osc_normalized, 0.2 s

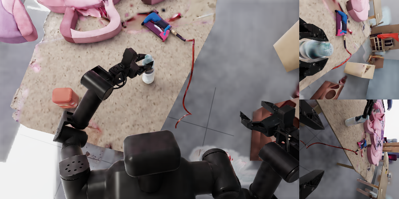R 267 -452 321, 76 27 -59, 35 -94 2, 103. L 576 -30 232, 56 -66 -51, -77 -64 -1, 48. Camera 46 -6 1209, 30 -2 -95, -7 -100 -1

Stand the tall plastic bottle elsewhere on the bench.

[0.000, 0.000, 0.000, 0.000, 0.000, 0.000, -1.00, -0.003, 0.002, 0.126, 0.001, 0.004, 0.000, 0.59]
